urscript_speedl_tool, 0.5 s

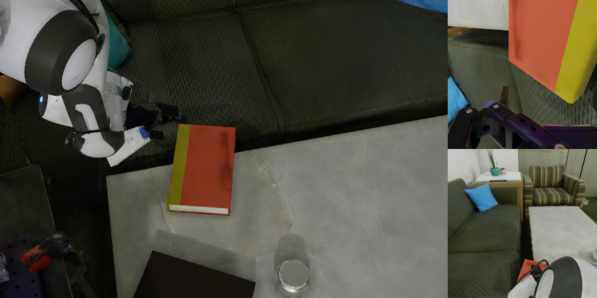R -122 989 733, 71 65 25, -68 74 1, 89. Camera 1093, 0 83 56, 100 0 0

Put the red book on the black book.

speedl(in_tool([0.023, 0.079, 0.076, 0.00, 0.00, 0.01]), a=5)
rq_move(0)
